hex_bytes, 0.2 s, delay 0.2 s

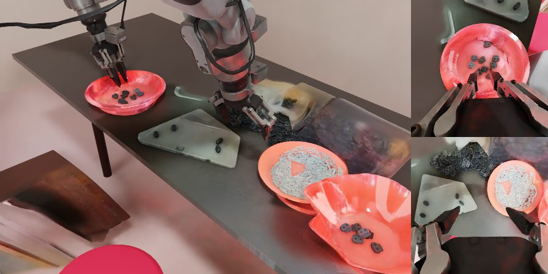R 82 463 631, 21 94 26, 77 1 -64, 100. L -238 516 940, 30 94 -15, -46 0 -89, 24. Camera 573, 0 61 80, 100 0 0

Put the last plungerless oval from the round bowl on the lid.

8008008008008008000027B97F27F47F37FC830C41
